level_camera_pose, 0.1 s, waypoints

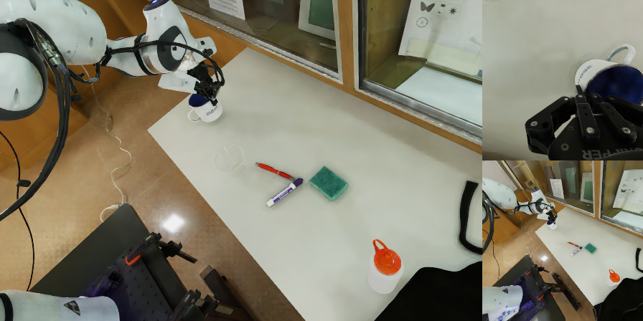R -313 602 698, 0 100 0, -88 0 47, 6. Camera 700, -28 78 56, 94 33 0
R422651425500600500412500547006

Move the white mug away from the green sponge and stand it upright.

R422654428500600500412500547000
